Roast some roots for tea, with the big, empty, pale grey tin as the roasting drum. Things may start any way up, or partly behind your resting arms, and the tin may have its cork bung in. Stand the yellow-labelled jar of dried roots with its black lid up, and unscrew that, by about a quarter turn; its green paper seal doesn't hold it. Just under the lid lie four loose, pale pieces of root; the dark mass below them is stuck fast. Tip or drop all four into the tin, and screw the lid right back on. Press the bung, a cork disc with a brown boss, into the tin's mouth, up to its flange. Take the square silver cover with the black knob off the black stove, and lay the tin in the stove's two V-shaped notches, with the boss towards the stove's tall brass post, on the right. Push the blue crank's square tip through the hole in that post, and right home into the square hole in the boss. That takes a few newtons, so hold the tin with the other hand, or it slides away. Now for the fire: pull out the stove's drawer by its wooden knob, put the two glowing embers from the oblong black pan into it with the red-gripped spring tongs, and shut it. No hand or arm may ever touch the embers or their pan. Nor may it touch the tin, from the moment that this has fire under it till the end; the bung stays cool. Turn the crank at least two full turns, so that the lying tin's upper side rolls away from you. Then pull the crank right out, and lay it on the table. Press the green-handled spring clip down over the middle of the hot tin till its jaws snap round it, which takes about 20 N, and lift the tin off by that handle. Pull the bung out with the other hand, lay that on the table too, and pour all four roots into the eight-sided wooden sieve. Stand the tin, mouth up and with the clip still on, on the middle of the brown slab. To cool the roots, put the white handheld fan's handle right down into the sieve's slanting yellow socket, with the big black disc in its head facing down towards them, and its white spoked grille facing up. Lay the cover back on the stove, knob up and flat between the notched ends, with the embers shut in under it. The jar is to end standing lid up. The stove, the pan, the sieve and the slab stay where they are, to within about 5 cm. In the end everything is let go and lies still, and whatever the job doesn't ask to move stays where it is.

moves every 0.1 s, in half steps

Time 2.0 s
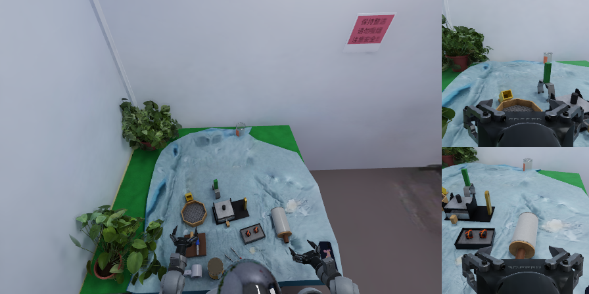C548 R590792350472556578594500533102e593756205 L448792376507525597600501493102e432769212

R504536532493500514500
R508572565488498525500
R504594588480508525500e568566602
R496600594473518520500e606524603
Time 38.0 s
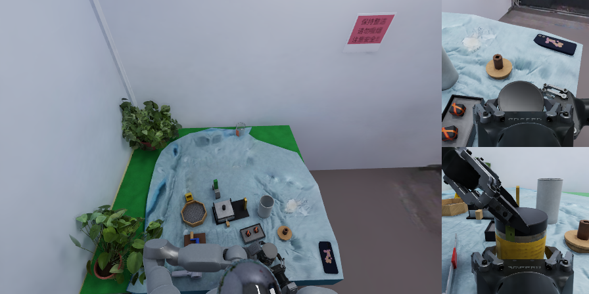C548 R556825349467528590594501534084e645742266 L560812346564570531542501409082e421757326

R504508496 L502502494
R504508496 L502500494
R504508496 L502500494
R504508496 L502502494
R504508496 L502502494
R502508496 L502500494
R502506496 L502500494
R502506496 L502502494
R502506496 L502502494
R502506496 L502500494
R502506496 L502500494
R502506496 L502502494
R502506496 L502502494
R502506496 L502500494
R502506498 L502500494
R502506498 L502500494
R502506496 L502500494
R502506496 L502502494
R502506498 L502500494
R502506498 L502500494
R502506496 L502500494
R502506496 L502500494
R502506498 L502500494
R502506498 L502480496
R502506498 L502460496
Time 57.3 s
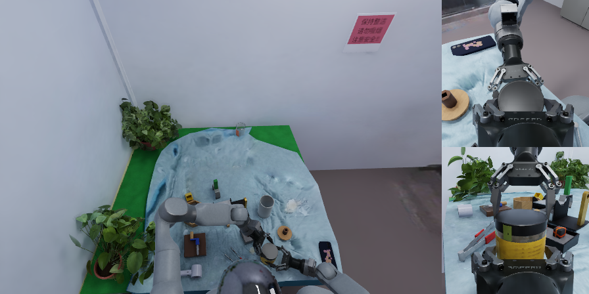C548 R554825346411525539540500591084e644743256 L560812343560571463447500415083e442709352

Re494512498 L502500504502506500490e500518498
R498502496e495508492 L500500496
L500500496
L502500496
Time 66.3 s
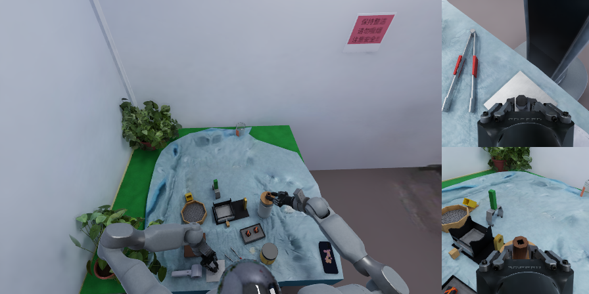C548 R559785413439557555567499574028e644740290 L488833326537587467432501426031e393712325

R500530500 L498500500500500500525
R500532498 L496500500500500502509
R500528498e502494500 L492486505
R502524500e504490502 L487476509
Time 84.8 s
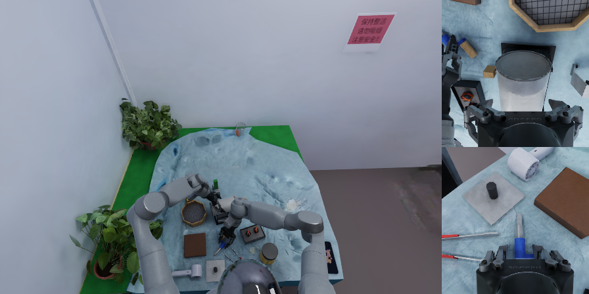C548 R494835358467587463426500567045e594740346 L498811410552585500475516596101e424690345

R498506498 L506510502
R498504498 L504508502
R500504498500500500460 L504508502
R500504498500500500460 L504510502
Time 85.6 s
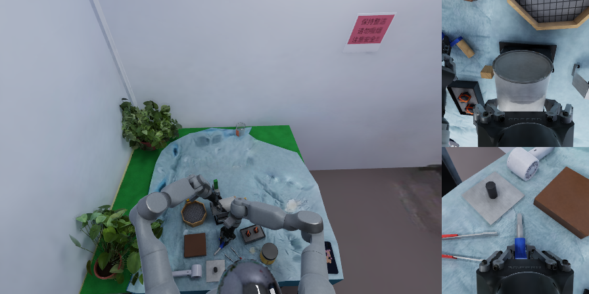C548 R494835358466587463426500567020e593740346 L500813410552585500475515596082e425692346

L500500498500500500460
L498500498500500500460
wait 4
R502474500 L500502498
R506444502502502502490 L500504498
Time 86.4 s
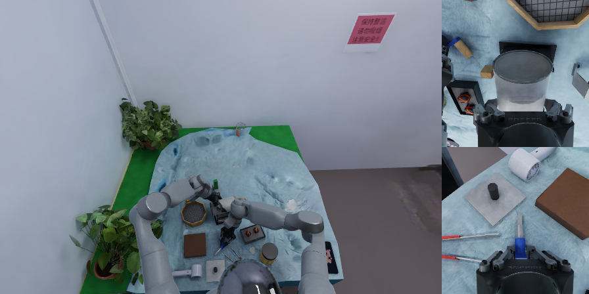C548 R494833357467587463426500567020e596739346 L500813410552585501475515596082e425692346

R526430532517510511490 L500504500
R549434555529516518490 L500504500
R571448575535520524490
R573454589540522529490
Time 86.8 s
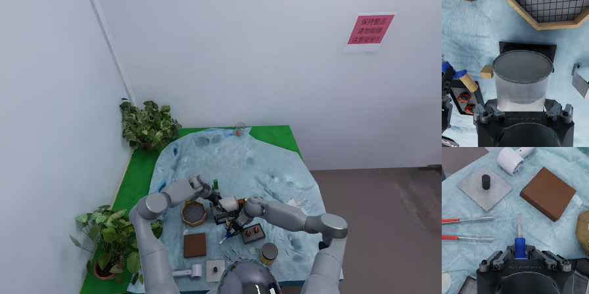C548 R504821371451586488436474573020e615733337 L500813410552585501475515596082e425692346

R582466593538522526490
R585476590536520526490e588508407
R593484588537520524490e576512407
R599490582535520522490
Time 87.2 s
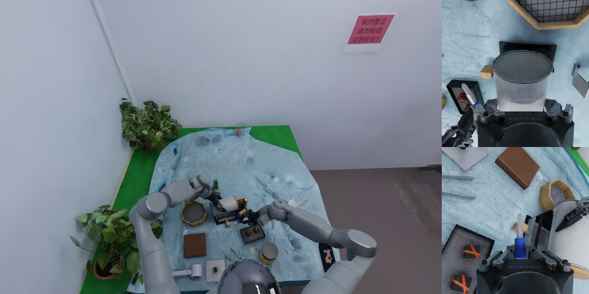C548 R519817389437576516452446569020e632733321 L500813410552585500475515596082e425692346

R601490581533518520490
R605490583533518520490
R609492587533520518490
R609492587533520518490e517518453
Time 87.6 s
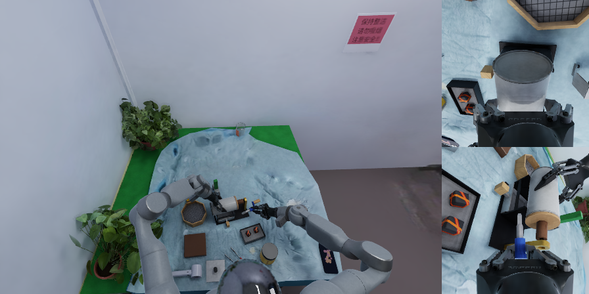C548 R539814406430558541470423557020e640732309 L500813410552585500475515596082e425692346

R594490592533522518490e502532470
R586492600533524518490
R537494573525516514490
R499500542515512509490
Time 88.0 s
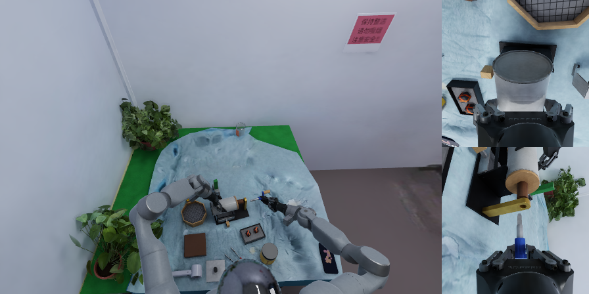C548 R554811423431537562487409540020e639738306 L500813410552585500475515596082e425692346

R485496517508506504490
R496500506
R504496504
R504496504
R504496504
R504496504
R504496504
R504496504
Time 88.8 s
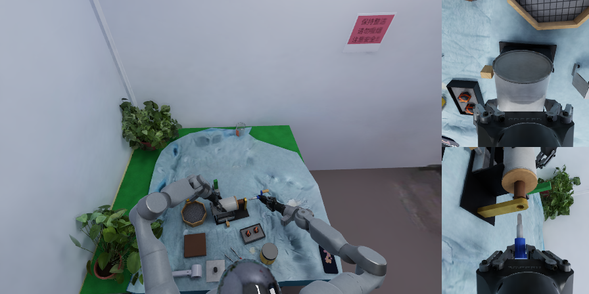C548 R551811425431534565490408537020e638740306 L500813410552585500475515596082e425692346

R502498504
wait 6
R488498497
R478498495
R469496490
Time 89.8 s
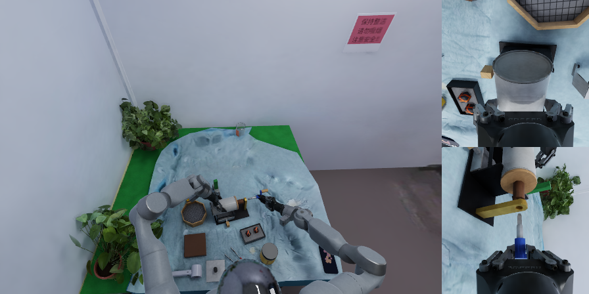C548 R550810425432534565490408537020e638741306 L500813410552585500475515596082e425692346

R469500488
R469502488
R469504488
R463502486
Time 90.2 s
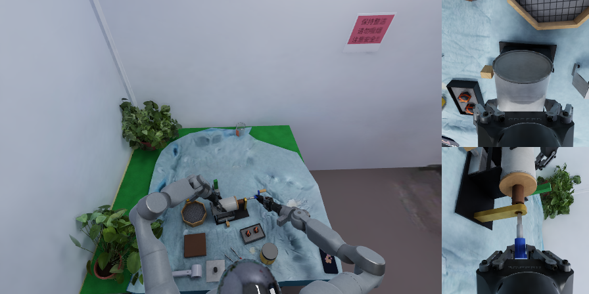C548 R547810425434534566490408537020e637741307 L500813410552585500475515596082e425692346

R453500481
R449498479498494504490
R469500486
R483502491
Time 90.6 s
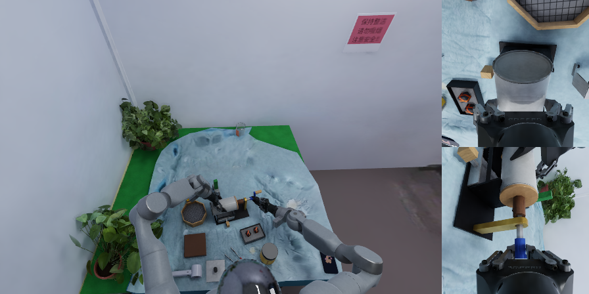C548 R540810423432534565490408538020e636742308 L500813410552585500475515596082e425692346

R479500491
R481500491
R481500491
R479500491
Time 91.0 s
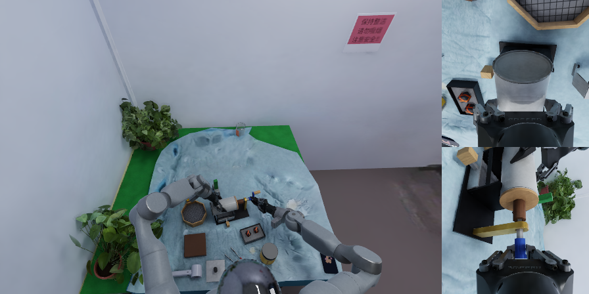C548 R538811422432534565490408538020e636743308 L500813410552585500475515596082e425692346

R477500490e494514496
R475498490e494514496
R475498490
R477498490
